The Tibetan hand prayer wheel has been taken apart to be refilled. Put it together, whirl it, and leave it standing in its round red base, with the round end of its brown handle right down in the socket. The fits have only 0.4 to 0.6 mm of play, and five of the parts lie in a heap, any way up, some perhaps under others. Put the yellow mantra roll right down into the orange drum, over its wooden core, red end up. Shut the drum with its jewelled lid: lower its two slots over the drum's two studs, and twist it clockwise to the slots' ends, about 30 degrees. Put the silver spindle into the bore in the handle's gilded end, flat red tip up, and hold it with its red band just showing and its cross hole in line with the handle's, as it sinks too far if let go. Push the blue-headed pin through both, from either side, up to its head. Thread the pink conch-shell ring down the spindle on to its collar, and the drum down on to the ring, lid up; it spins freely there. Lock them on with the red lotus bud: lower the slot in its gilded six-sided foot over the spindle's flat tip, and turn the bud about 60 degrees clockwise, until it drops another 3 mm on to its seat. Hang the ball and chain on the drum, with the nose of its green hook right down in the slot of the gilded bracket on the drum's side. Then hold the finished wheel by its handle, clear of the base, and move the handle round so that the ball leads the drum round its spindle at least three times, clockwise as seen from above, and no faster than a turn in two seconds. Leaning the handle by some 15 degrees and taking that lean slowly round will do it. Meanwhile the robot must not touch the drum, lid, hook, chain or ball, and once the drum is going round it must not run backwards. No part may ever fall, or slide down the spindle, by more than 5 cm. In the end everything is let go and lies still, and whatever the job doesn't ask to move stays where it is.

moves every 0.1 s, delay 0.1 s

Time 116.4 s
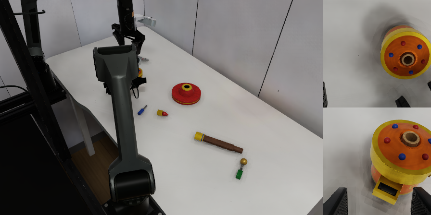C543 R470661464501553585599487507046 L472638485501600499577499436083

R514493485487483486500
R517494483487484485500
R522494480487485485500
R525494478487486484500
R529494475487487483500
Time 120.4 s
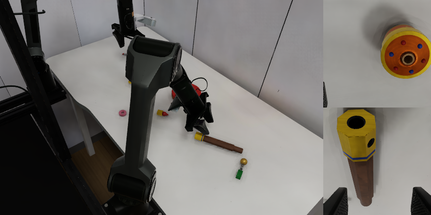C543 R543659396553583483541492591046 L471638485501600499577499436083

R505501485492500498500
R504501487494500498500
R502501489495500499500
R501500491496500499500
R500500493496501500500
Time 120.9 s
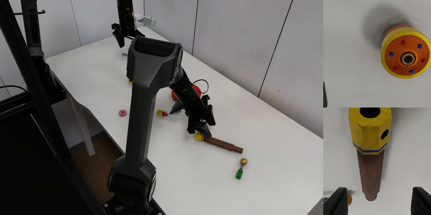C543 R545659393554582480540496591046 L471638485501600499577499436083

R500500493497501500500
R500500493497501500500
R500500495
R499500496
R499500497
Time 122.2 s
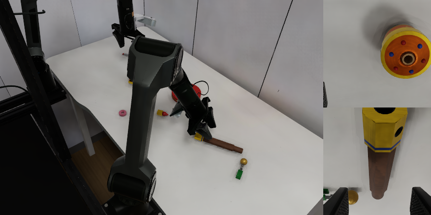C543 R545660391554581476541500591044 L471638485501600499577499436083

R509518502
R508515504
R507512504502498499500
R505510504
R505510504
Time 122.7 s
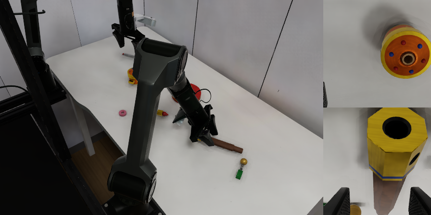C543 R547666389554580474542501591043 L471638485501600499577499436083

R504508505
R504508505
R504508504
R504507504
R503504505
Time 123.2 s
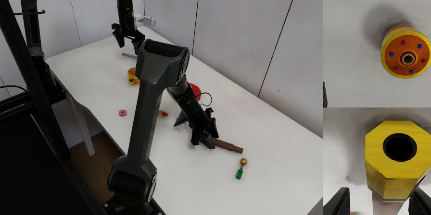C543 R548670389554580474542501591043 L471638485501600499577499436083

R502502505
R501501506
R501501506
R501501505
R501500505
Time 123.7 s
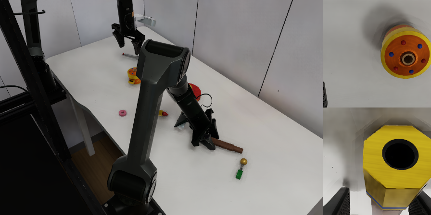C543 R549671389554580475542500591043 L471638485501600499577499436083

R501500503
hold
hold
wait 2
R500500500500500500490
R500500500500500500490
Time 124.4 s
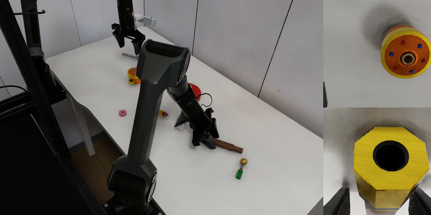C543 R549671390555580476541499591040 L471638485501600499577499436083

R500500500500500500481
R500500500500500500481
R500500500500500500482
R500500500500500500485
R500500500500500500490
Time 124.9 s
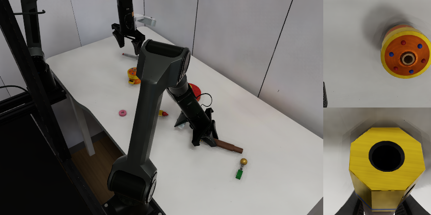C543 R549671390555581477540499591022 L471638485501600499577499436083

R500500500500500500490
R500500500500500500490
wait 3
R500491500 L510508503503503496500
R499482501 L519517506506506492500
R497476504503503502490 L527525508510509487500
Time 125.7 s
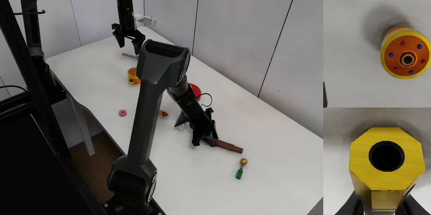C543 R549670390554581477540499592022 L472639485502600500576498436083

R495472506505506504490 L531531508512512485500
R492474514509510508490 L531531506512513485500
R488477521511513511490 L531529505513514485500
R485478528514513514490 L530525502512514484500
R482478532516513515490 L530522499512515484500
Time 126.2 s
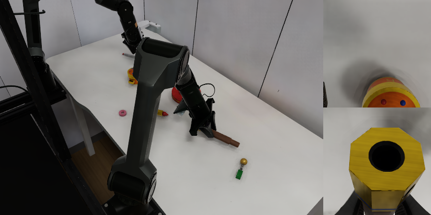C543 R546663395544587480549495587022 L484649488524596513565494425083

R481476535517511515490 L528518496512515484500
R480474537518510515490 L526516494511514484500
R486478527513506511490 L518512494508511489500
R487476527513505511490 L516509492507510489500
R486473529514504511490 L516508489508511489500
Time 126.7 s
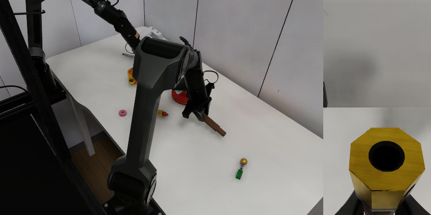C543 R540657408526596495562488578022 L493654488545587520551493414083

R487474527513504510490 L514508489507510490500
R486470530515503510490 L514506486506511489500
R485468532516503511490 L513505484506511488500
R487469530514502510490 L511505484505510489500
R485470531515503513490 L511503481506511487500
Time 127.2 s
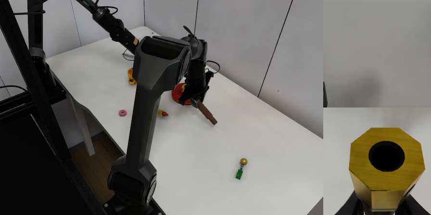C543 R535650419512599510568484572022 L498655484561577520537495407083

R483472532516503515490 L511501478506512485500
R482477533516503519490 L510498473506513483500
R481482533515503521490 L509495470507515482500
R483486533515503522490 L506491467507515481500
R484487533515503522490 L503489466506515481500
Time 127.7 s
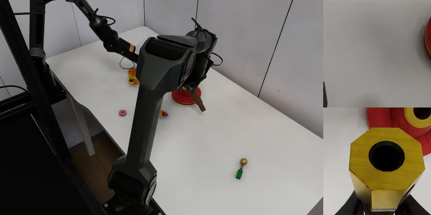C543 R529643430492596528575487565022 L502654476578561515522497402083

R488483534517503521490 L500487467505514482500
R490478535518504521490 L497487468504513483500
R494474535519504520490 L497492477502509489500
R497472535519504518490 L498497485501505494500
R497476526515502513490 L499501491500503498500
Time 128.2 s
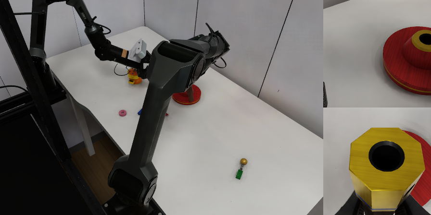C543 R526640443470582548582496557022 L502649467591542506506500400083

R499476522513502510490 L498503493
R501477519512501509490 L498503494
R501477519512501509490 L498503494
R500479515511501507490 L498503495
R500482513510501506490 L499502496
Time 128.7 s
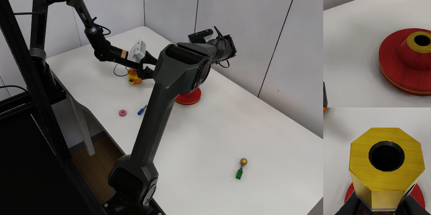C543 R528636450463570561585499553022 L502649466591541505505500400083

R501483512510501505490 L500501498
R502485512509501505490
R501490510507500504490
R501493508506500502490
R500495506505500501490
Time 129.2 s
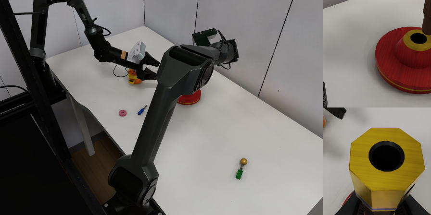C543 R528635453460564566586501551022 L502649465591541504504500400083

R500493506505500501490
R500493505504500501490
R500493504503500501490
R500493504
R500492504503501501490
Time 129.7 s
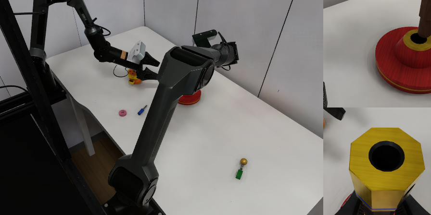C543 R528636453460563567586500552022 L502649465591541504504500400083

R500491504503501501490
R500491503
R500493502
R500494501
R500495501
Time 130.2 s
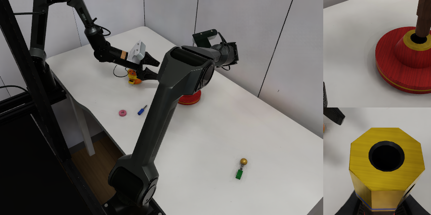C543 R528635454459561568586501551022 L502649465591541504504500400083

R501496501
R501497500
R501498500
hold
hold
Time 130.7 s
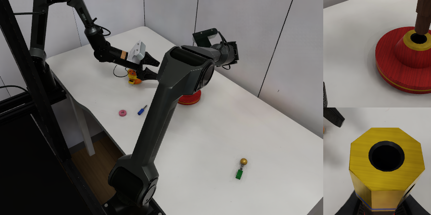C543 R528634454459561568586500551022 L502649465591541504504500400083

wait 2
R500503500
R500506500
R500507499
R500509499
R499512498
R499511498
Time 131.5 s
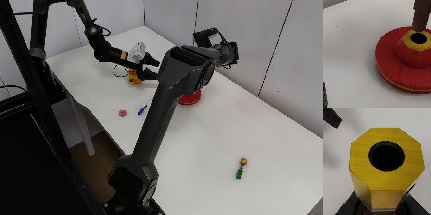C543 R529634455460560569586498551022 L502649465591541504504500400083

R498511498
R498510498
R498510498497500501490
R498511498497500501490
R498510498497500501490
R499510497
R499508498
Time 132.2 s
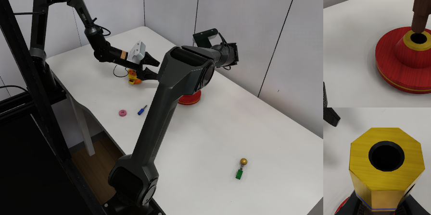C543 R529635455460560569586498551022 L502649465591541504504500400083

R500505498
R500502499
hold
hold
hold
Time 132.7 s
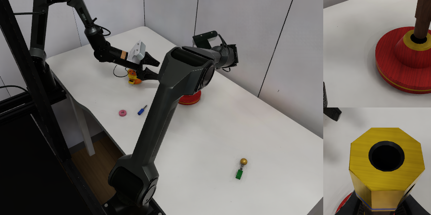C543 R529636454460561568586499551022 L502649465591541504504500400083

hold
R499500500
R499500500500500501490
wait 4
R499501500
R499502500
R499503500
R499503500
R500503500
R500503501
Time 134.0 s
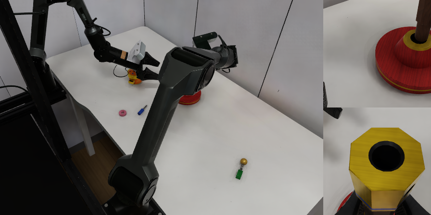C543 R529637454460561568586500551022 L502649465591541504504500400083

R500504501
R500505500
R500506500
R500507500
R500507500
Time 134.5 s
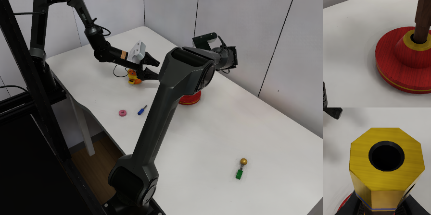C543 R528638454460561568586500551022 L502649465591541504504500400083

R500508500
R500508499
R500509499
R500508499
R500505499
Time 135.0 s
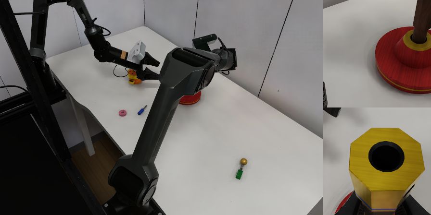C543 R528639454460561569586500551022 L502649465591541504504500400083

R500504499
R499503499
R499503499
R500503499
R500502499
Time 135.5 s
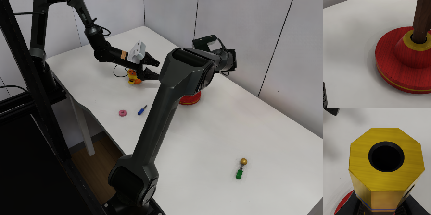C543 R528640454460561569586500551022 L502649465591541504504500400083

R500502499
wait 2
R499503500
R500504500
R500506500
R500507500
R500507500
R500507500
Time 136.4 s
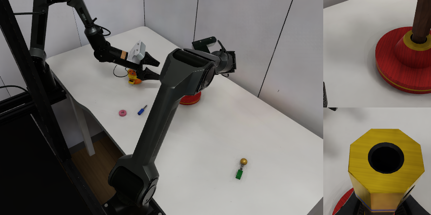C543 R528642454460561568586500551022 L502649465591541504504500400083

R500506501
R500505501
R500503501
hold
hold
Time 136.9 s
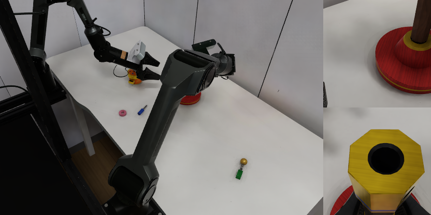C543 R528644454460561568586500551022 L502649465591541504504500400083

hold
R500501501501500500520
R500501500501500500520
R500500500501500500513
R501496501
R501494502
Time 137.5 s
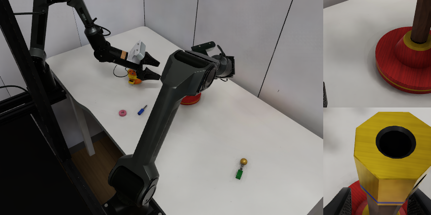C543 R528646454459561568586501551040 L502649465591541504504500400083

R501495502
R501495501
R502496501
R501496501
R501496501
R501496501
R501497501
R500498501
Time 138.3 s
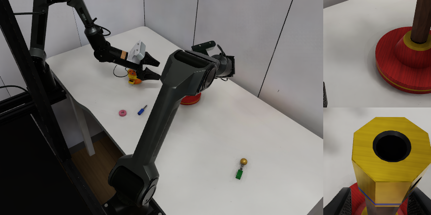C543 R528645454459561568586501551040 L502649465591541504504500400083

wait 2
R503493493 L500504511497495502491
R506487486499500500500 L501507523493490505491
R504488478495501502500 L500511533490485508482
R498495471491502505500 L499514540487481509482
R487507467485503508500 L496514542486480509482
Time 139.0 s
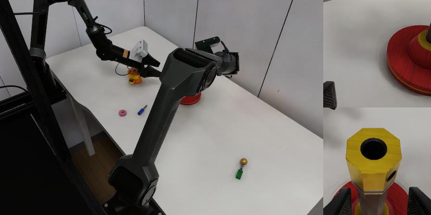C543 R531640451462561570588500548040 L503651470589545509513494401065

R479515465481505509500 L494514542486479509482
R475520464478506509500 L492514540485479509482
R474521464477507509500 L491514538485479508487
R472522468477507507500 L490513536485479507494
R471523471477508506500 L489512535485479507500
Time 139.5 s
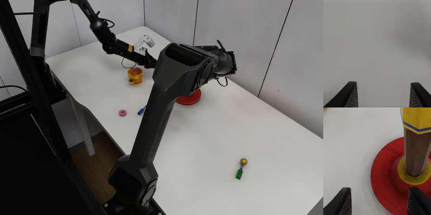C543 R525643438461572558591521537040 L501656485579558522540479411036

R469524475477508504500 L487511533484479507500
R468525477476508502500 L486510532484479506500
R468524478476509500500 L485510530484479506500
R470523478477510499500 L485509528484479505500
R472522477478511497500 L484509526484479505500
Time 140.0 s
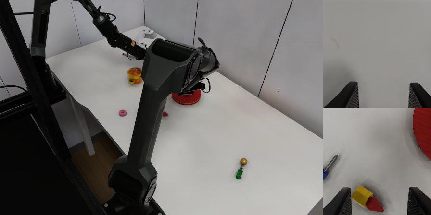C543 R512650429462584538593534516040 L497659498567569530565467432035

R474521477479512495500 L483508525484479504500
R476520476480513493500 L482508522484479504500
R478518477481513491500 L482507521484479504500
R480517477483514489500 L482506519484479504500
R482515478485515488500 L482505518483479503500
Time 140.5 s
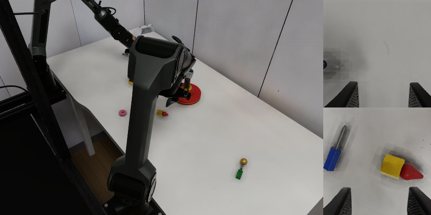C543 R502656422474594520595529490040 L491662507554578532582459461035

R484513480489516487500 L482505516483479503500
R485511481491517485500 L482504514483479503500
R485508486495516485500 L482504512483479503500
R485506490498516485500 L482503511483479502500
R481505503503514486500 L482502510483480502500
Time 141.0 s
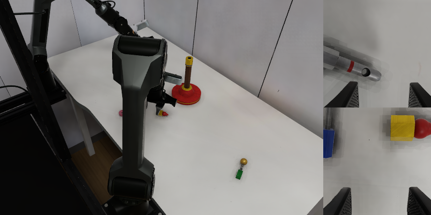C543 R494659415495599511593509465040 L485663514543586528590457496035

R477503514507513487500 L483501508483480502500
R473502523510510489500 L484500506483480502500
R472503527510507492500 L485499504484481502500
R479504523508504494500 L488500502488486502500
R489505513504501496500 L487499501487486501500
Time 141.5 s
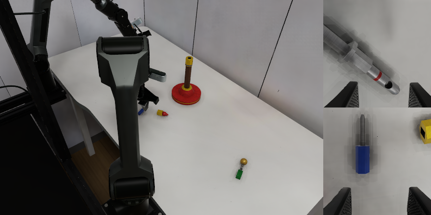C543 R484658422512597520586500450040 L480662517535591521588461528035

R497505505 L487498502485484501500
R500505502 L486497503483482501500
R501505501 L486497504482480501500
R501506501499498498500 L486499504482480501500
R501506500499498498500 L487500504481480502500
